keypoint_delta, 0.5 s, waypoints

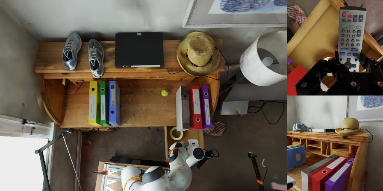R 350 1546 -54, 7 100 0, -72 5 -69, 50. Camera 1794, 0 97 25, 100 0 0

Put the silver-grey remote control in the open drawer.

R573662541460504467508497536
